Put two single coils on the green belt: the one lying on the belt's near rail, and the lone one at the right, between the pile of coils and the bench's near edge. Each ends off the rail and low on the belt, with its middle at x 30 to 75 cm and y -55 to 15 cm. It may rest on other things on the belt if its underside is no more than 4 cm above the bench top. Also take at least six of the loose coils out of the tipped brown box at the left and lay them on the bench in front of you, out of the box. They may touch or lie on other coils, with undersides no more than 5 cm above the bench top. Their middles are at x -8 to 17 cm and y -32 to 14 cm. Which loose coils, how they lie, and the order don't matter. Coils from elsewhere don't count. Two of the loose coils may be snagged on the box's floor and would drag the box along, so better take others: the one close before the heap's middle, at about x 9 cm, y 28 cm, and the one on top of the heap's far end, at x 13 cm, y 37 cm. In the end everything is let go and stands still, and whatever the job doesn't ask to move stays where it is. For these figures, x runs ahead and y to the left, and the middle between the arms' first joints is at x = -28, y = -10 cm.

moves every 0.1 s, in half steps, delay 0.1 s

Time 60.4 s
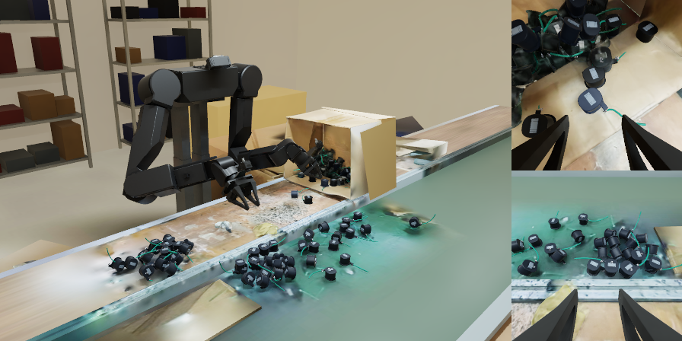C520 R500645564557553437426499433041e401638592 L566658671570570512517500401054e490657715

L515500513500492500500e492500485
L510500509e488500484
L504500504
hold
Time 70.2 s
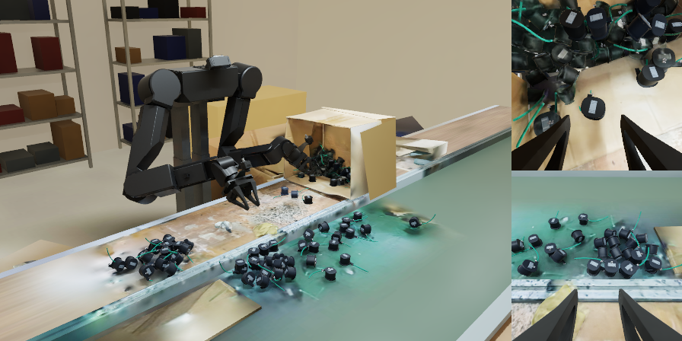C520 R500645564557553437426499433041e401638592 L558658687566570528540500408051e476657715

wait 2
L507516504499492501500
L515528508500488500500
L516532506501488501500
L509522505503494503500
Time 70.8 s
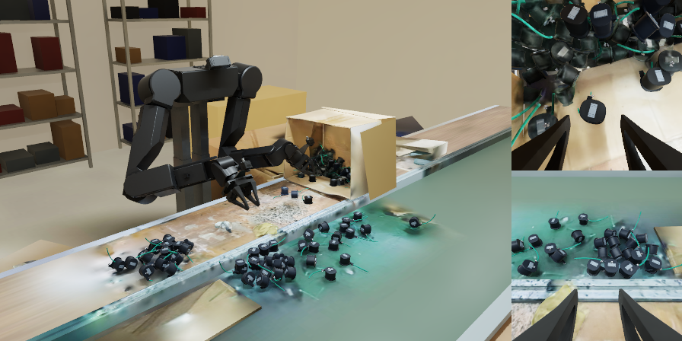C520 R500645564557553437426499433041e401638592 L559661687564570531544499410051e477657714

L509516505501496501500
L510516507503494500500
L509516508503494500500
L510516507501494501500
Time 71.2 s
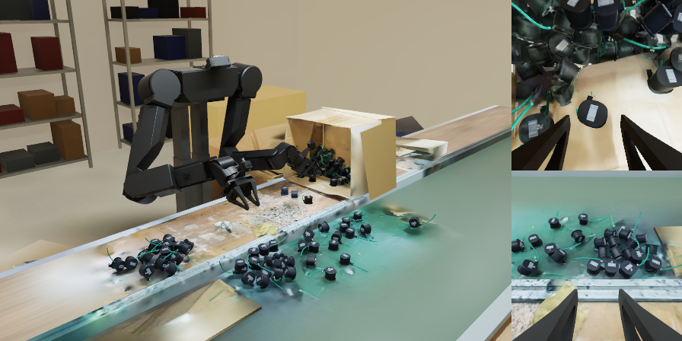C520 R500645564557553437426499433041e401638592 L560664688562571534548499412051e478657713

L507514507501494501500
L510514507
L509514505500496500500
L507508507
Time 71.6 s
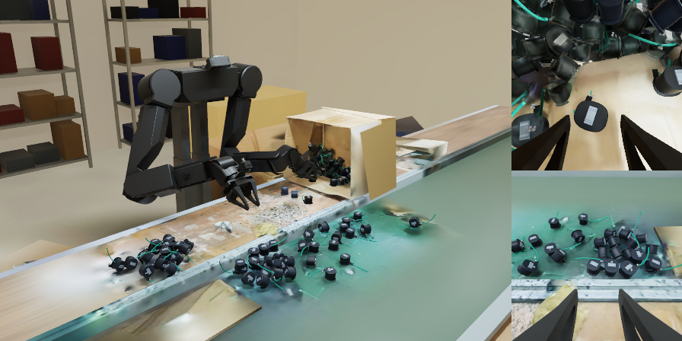C520 R500645564557553437426499433041e401638592 L561667688560572535551499414051e479657712

L507502507
L507498507
L506498508
L506498508
L506498508
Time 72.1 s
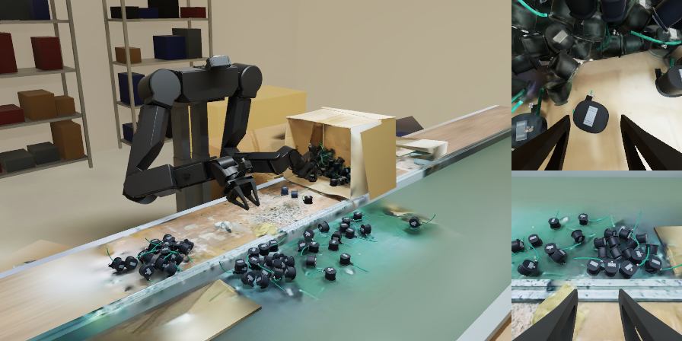C520 R500645564557553437426499433041e401638592 L562668688560572536552499414051e480657712

L504500504
hold
hold
hold
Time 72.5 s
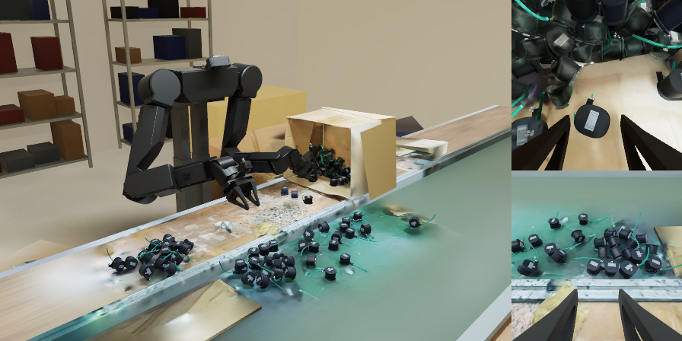C520 R500645564557553437426499433041e401638592 L562668689560571536552500414051e480657712

hold
L500500500500500500460
L500500500500500500460
L500500500500500500462
L500500500500500500467
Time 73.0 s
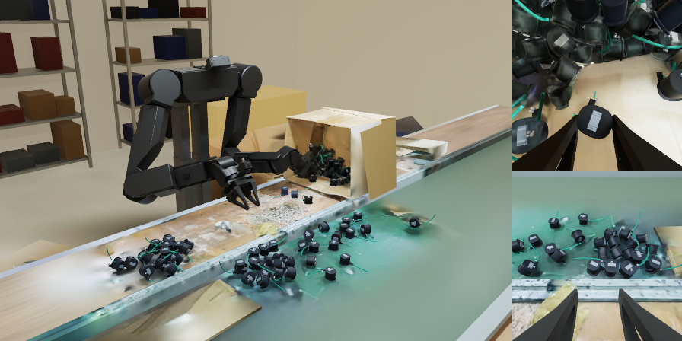C520 R500645564557553437426499433041e401638592 L562668689560571536552500415034e480657712

L500500500500500500467
L500500500500500500467
L497472497500514500490
L494444495500530500490
L483448471498530496490
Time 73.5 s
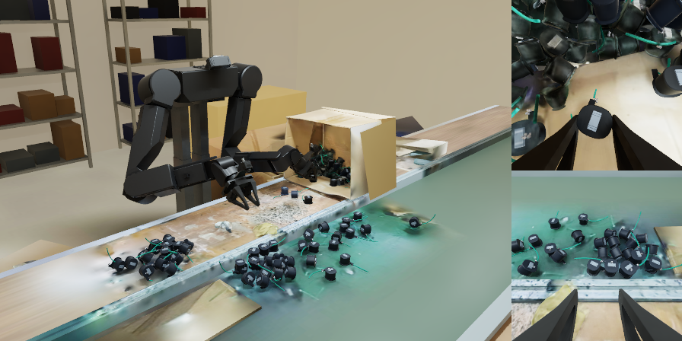C520 R500645564557553437426499433041e401638592 L562666688561573532546502411034e480657713

L476464449498526493490
L472484432497524500490
L472484432496522499490
L469484427496524499490
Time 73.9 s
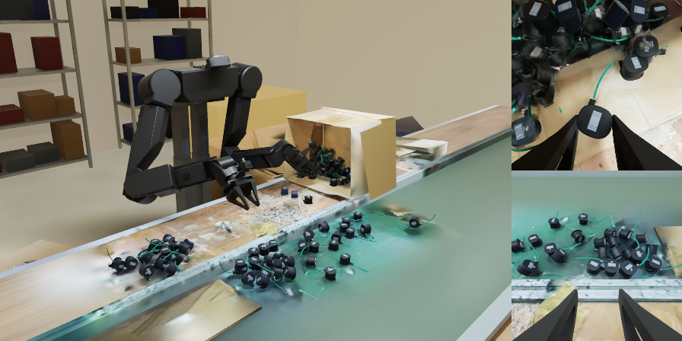C520 R500645564557553437426499433042e401638592 L559661678567571521528502404034e480657715

L468486428497524500490
L469488429497522500490
L469490424496524499490
L471492425497524500490
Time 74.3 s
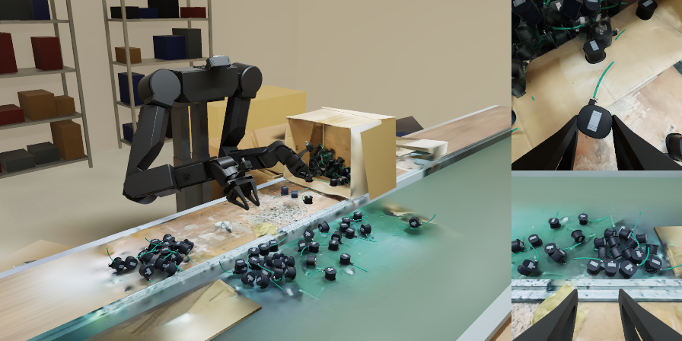C520 R500645564557553437426499433042e401638592 L555660667570571512515502401034e479657713

L471496425497524500490
L469502421497524500490e521502486
L468504425497524503490e525502487
L472504424499526501490
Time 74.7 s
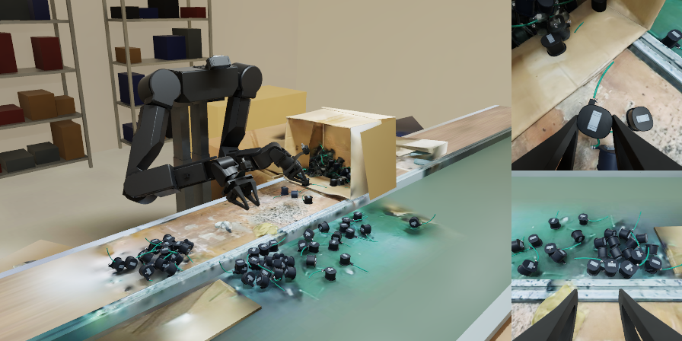C520 R500645564557553437426499433042e401638592 L550659653570571499499500400034e480657710

L477508430501524499490
L474510431501524499490
L471510431500524500490e532500486
L472508432500524500490e539500484
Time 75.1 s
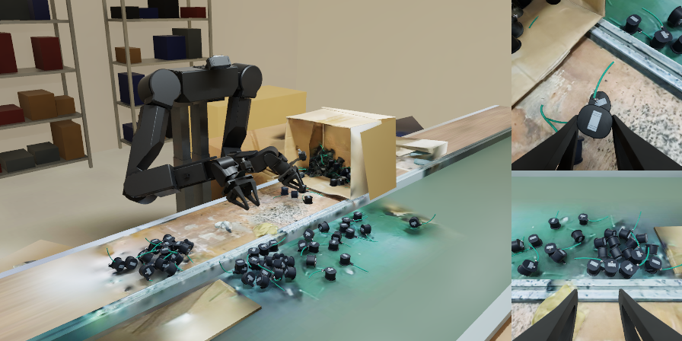C520 R500645564557553437426499433042e401638592 L546661641569571488484499401034e484657707

L478504437501522499490
L484504458501514499490
L486516474500508500490
L488524484e524500503
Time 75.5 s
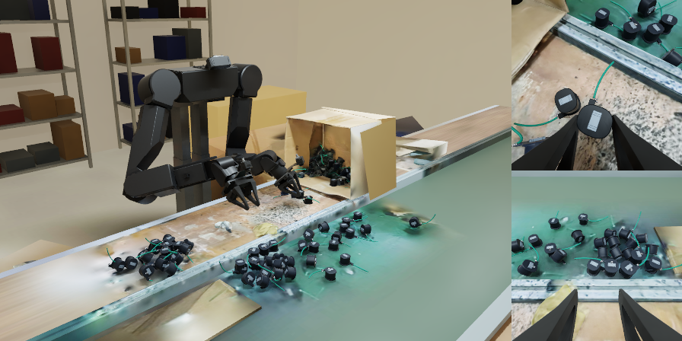C520 R500645564557553437426499433042e401638592 L543663631568571481473500404034e489657705

L488526489e531500504
L497518489503504497490
L494516489
L489514488
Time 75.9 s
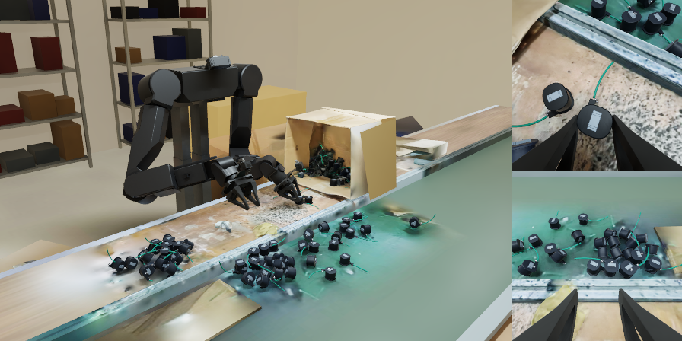C520 R500645564557553437426499433042e401638592 L543668630568571481473500404034e494657706

L489512488e524498500
L489510488e530498500
L497508489501506496490
L494506492
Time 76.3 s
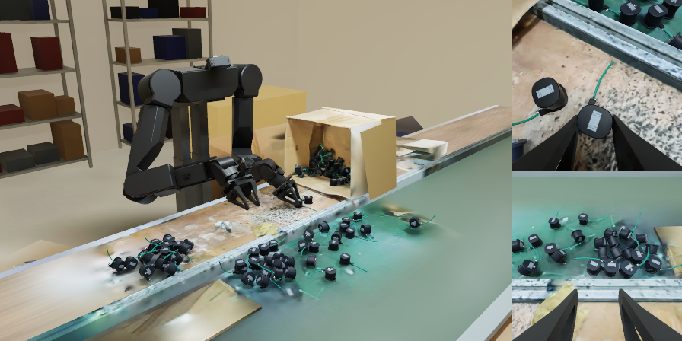C520 R500645564557553437426499433042e401638592 L542671629568571481473500404034e496657706

L490504493
L491500495e510498501
L491500495e510498501
L494500495
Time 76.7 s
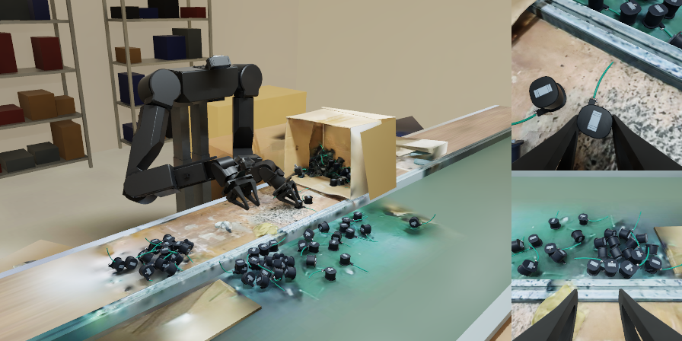C520 R500645564557553437426499433042e401638592 L542671629568571481473500404034e497656706

L494500495
L493500496
L494500497
L497500497
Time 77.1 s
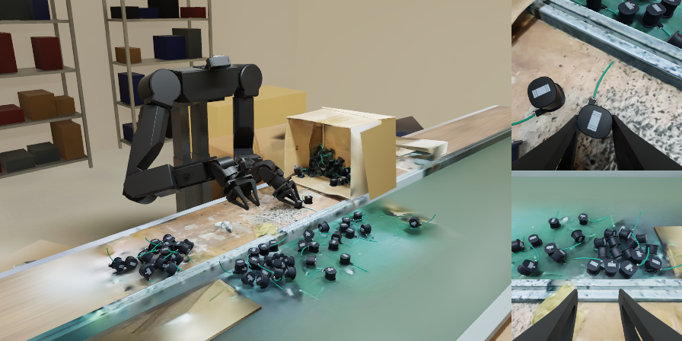C520 R500645564557553437426499433042e401638592 L541671629568571480472500404034e498656706

hold
hold
L499500499500500500517
L500500500500500500517
L500500500500500500515
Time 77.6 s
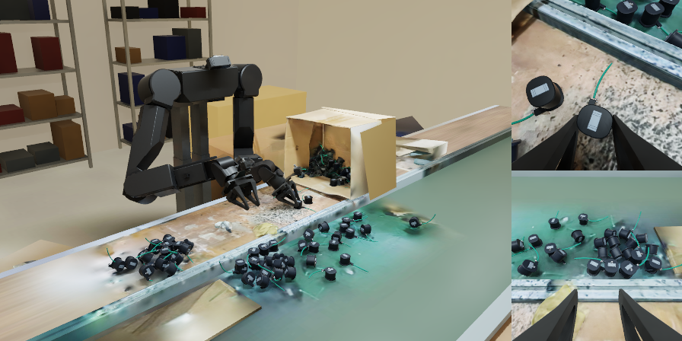C520 R500645564557553437426499433042e401638592 L541671629568571480472500404040e498656706

hold
hold
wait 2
L492464503
L482428505
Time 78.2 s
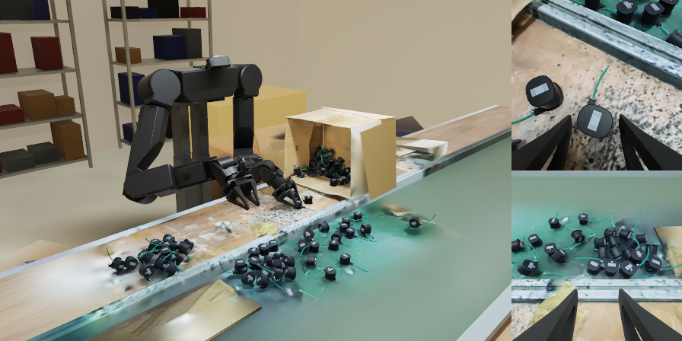C520 R500645564557553437426499433042e401638592 L541671629567571482472502404048e498656706

L505436524493492499500
L531456544490484496500
L547476564497480497500e473504524
L532486548499486499500e466504517
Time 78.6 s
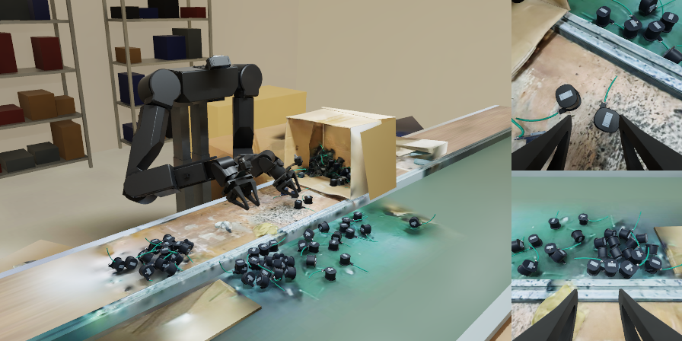C520 R500645564557553437426499433042e401638592 L543662634569570484476502403048e497656706

L530490554497482500500
L531482549496484499500
L543478566496478496500
L529484548497486497500e474502511
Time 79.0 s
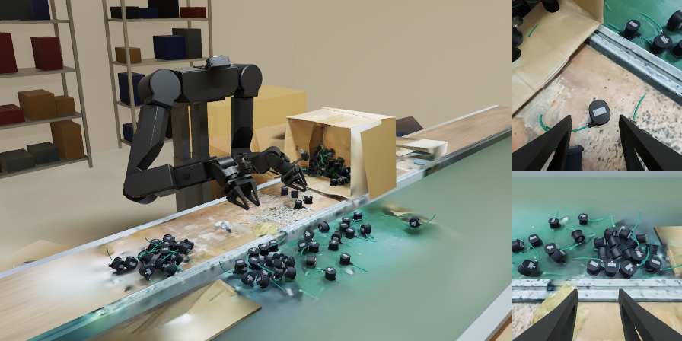C520 R500645564557553437426499433042e401638592 L550660643571570491486501401048e495657710

L534486552500486497500e472502513
L536488565497480500500
L540482566497478497500
L528484547498486496500
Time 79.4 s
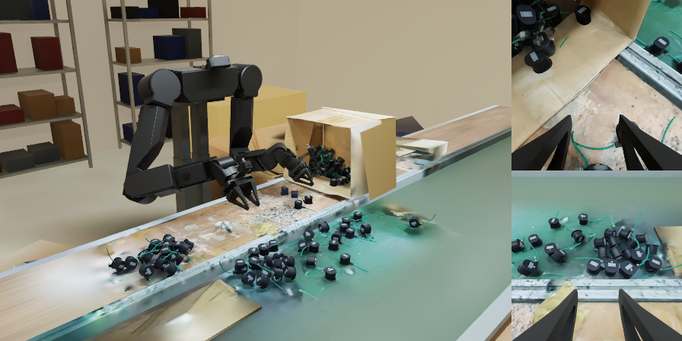C520 R500645564557553437426499433042e401638592 L557658652572569498497501400048e493657712

L532484551498482496500e483500501
L540482563498476496500e480500493
L537482563498474496500
L531482552498472496500
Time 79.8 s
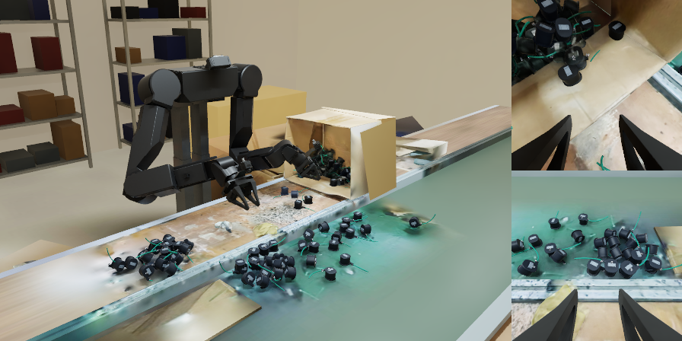C520 R500645564557553437426499433042e401638592 L564656663573567509509502400048e492657712

L538480556498462496500
L546484560497458497500e493496445
L541492559499460499500e493496442
L536498562501458501500
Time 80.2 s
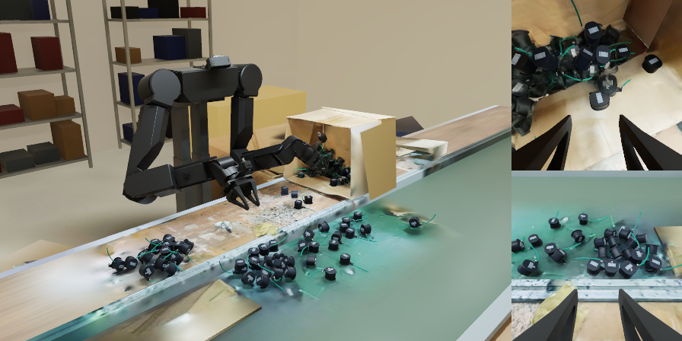C520 R500645564557553437426499433042e401638592 L572651674572564526533500406048e493657706

L540496560501460501500
L538496556500464500500
L531496549501470499500e510490453
L526500543501474501500e503490455
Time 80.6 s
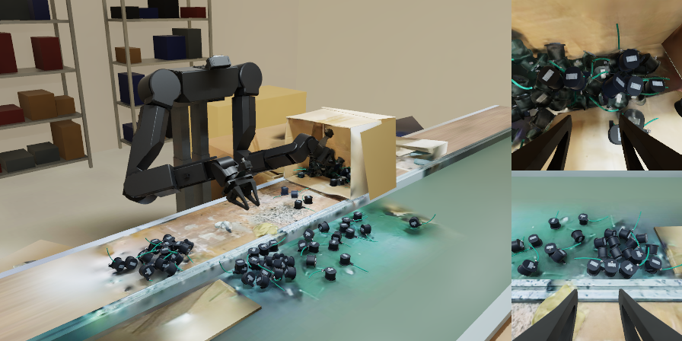C520 R500645564557553437426499433042e401638592 L580649685564563544556500417048e496656698

L508506521497484503500
L508504515500488503500
L508502524501486501500
L510502525500486500500
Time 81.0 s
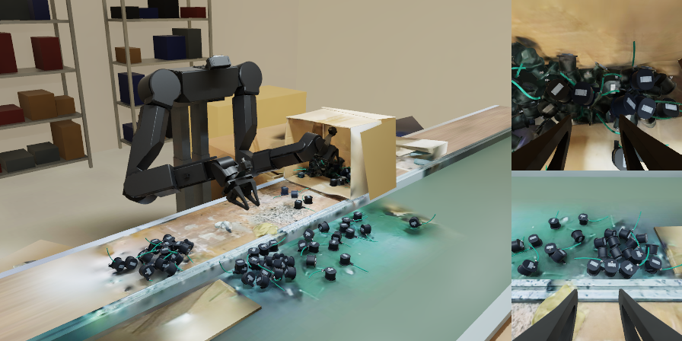C520 R500645564557553437426499433042e401638592 L584648690559563550565500424048e498654692

L510498519500488500500e501492474
L508500521501488501500e500492473
L505502515500488503500
L503504511501492501500
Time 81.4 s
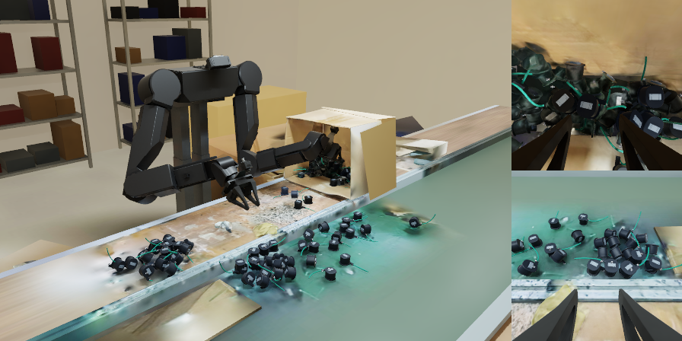C520 R500645564557553437426499433042e401638592 L586647693555563555571499430048e500653689

Re499500501 L499506510e504500504
L502504513501494501500
L502502513
L502502507
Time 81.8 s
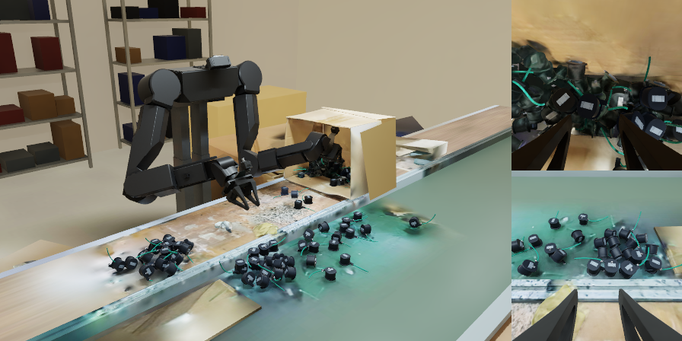C520 R500645564557553437426499433042e401638592 L586648693553564556573500431048e500653688

L502498510
L502498510
L501498511
L501500511
L500500508
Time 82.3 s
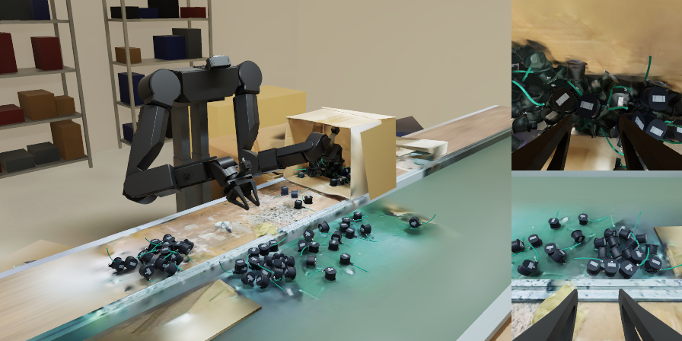C520 R500645564557553437426499433042e401638592 L586648694553564556573500432048e500653688

L500500506
hold
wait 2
L500518508500490500493
L502532513500480500493
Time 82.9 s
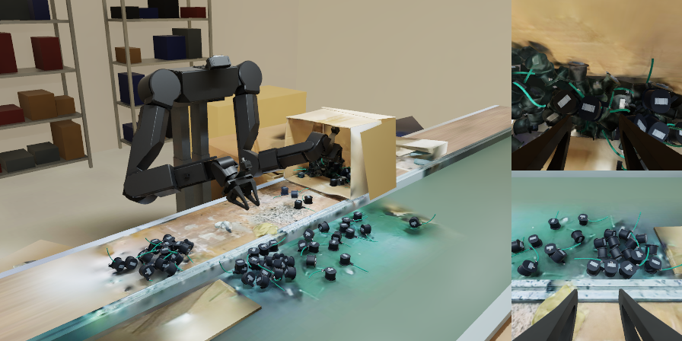C520 R500644564557553437426499433042e401638592 L586649695552563558575500433047e501653688

L506536508500482503500
L507528504500488503500
L504520504500494503500e503494484
L506512505e501496490
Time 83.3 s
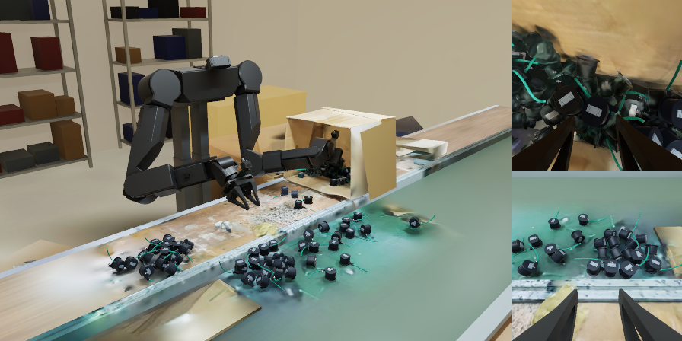C520 R500644564557553437426499433042e401638592 L587654698545562564582500443041e503652687

L504510501
L507508504
L506508508
L508508512
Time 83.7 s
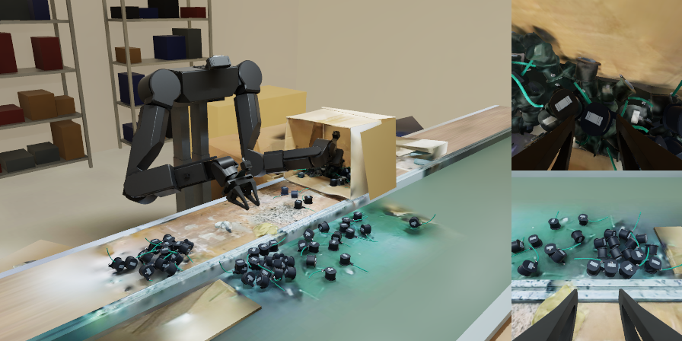C520 R500644564557553437426499433042e401638592 L588655699544563564583500444041e504652686

L508508510
L503508506
L500506503
L497506500
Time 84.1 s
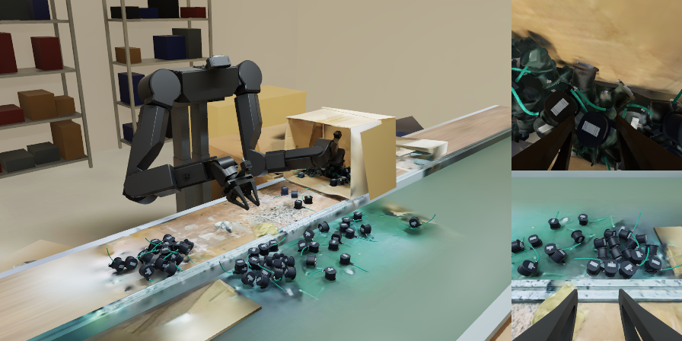C520 R500644564557553437426499433042e401638592 L590655701544563564583499444041e505652688

L497506500
L497506500
L497506500
L497506500
L497504500
L497504500
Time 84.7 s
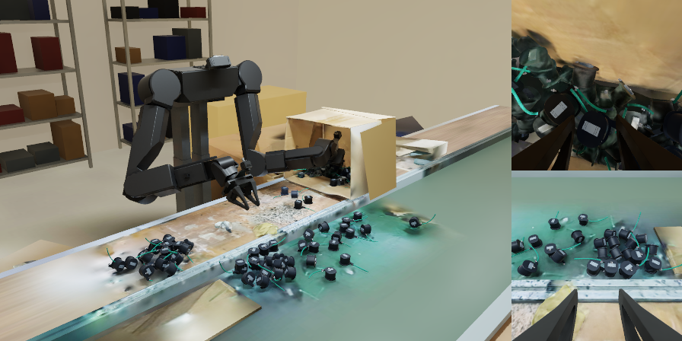C520 R500644564557553437426499433042e401638592 L590656701544563564582500443041e505652688

L497504500
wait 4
L499500499500500500495
L500500500500500500495
L501500499500500500490
L501498499499500499490
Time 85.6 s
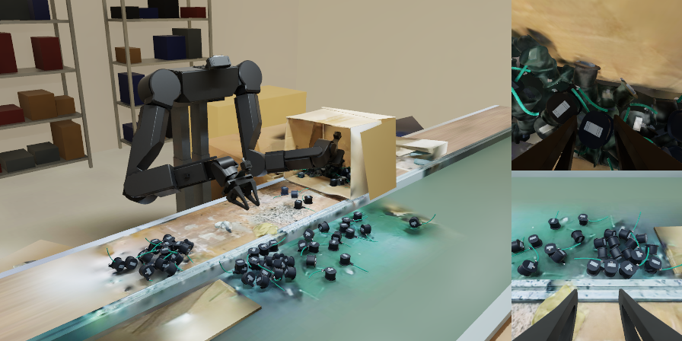C520 R500645564557553437426499433042e401638592 L589656701544563564582501443035e505652688

L501498499499500499490
L501498499499498499490
L500498500500498500495
L501498499500500500495
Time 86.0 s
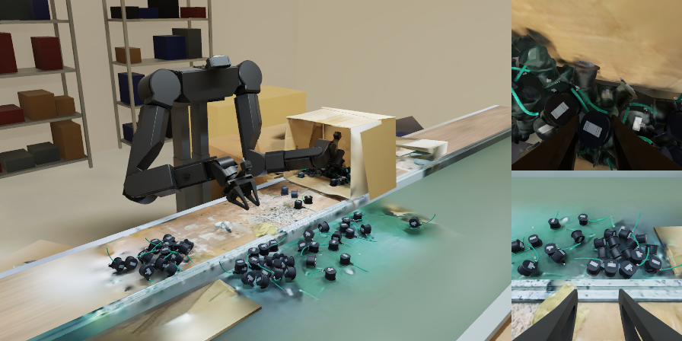C520 R500645564557553437426499433042e401638592 L589656701544563564582500443032e505652689

L500472497500516500495
L500440494500530500505
L477448474497532494500
L458464460497530489500
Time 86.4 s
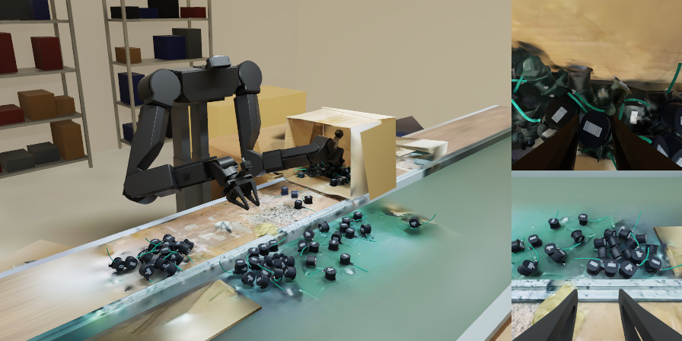C520 R500645564557553437426499433042e401638592 L589650700552564557572502431032e501653691

L463490464498522496500
L457494461500522497500
L459486453500530494500
L466486464497522494500
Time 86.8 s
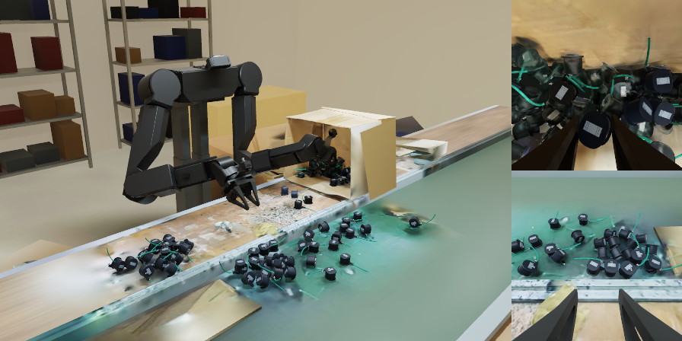C520 R500645564557553437426499433042e401638592 L583651692561564548560502420032e494655695

L459494465499522499500
L458486454498530496500
L463486461497522494500e481506536
L457494464497520497500e487506542
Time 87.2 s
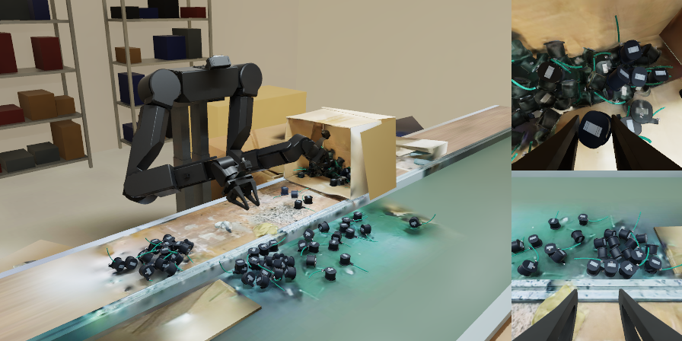C520 R500645564557553437426499433042e401638592 L574652684568564536545502411032e486656700

L462488452500530494500
L471484469500522494500
L467490471500522497500
L458492454497530497500e494502543
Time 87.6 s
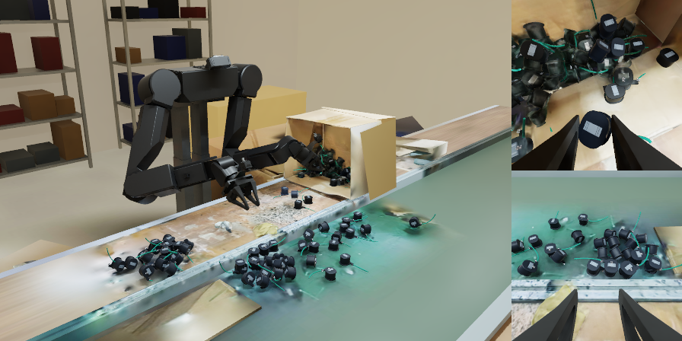C520 R500645564557553437426499433042e401638592 L567652676572565525531502405032e482657706

L464490465498524496500e504502541
L470494470500520494500
L463494461498520496500
L452496449497524497500
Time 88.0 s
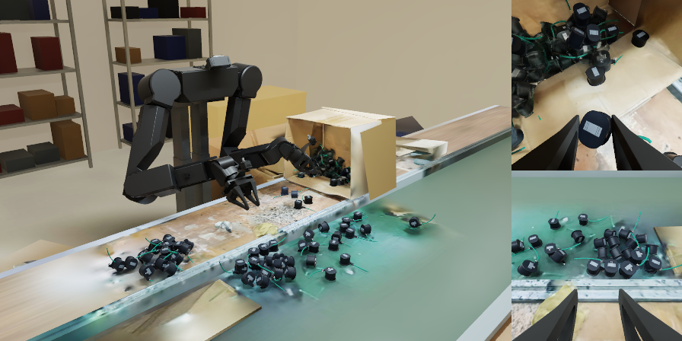C520 R500645564557553437426499433042e401638592 L560653669576564512515502401032e480657712

L451504453499522499500e500500524
L448506448499522499500e508500521
L452504443500526497500
L454510453500524497500
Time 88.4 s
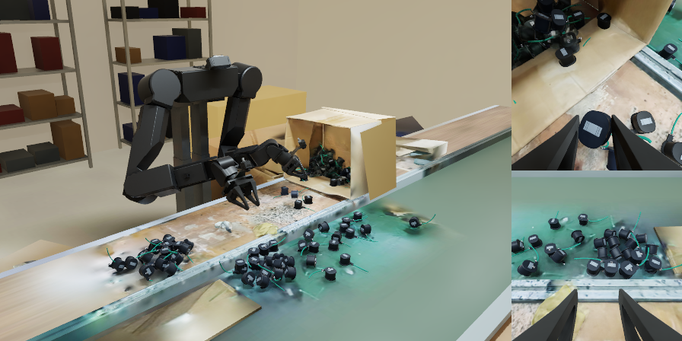C520 R500645564557553437426499433042e401638592 L549654657577564498497499400032e479657715

L451516450501524499500
L449518449503524500500e518502510
L448518448500524500500e527502508
L456514447501526496500
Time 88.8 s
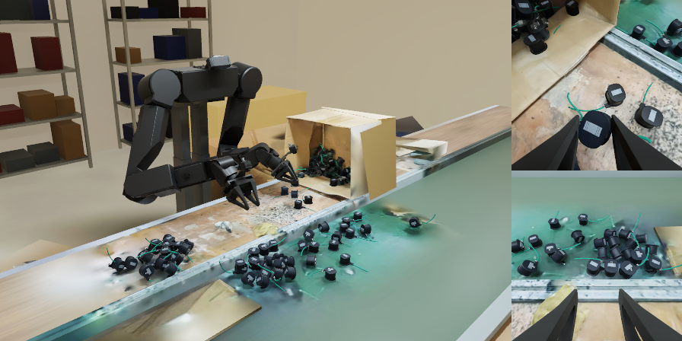C520 R500645564557553437426499433042e401638592 L540657649576564487484499401032e478657716

L459512455503520497500
L470508468501514499500
L482518481500508500500e530502503
L490526491e539502505
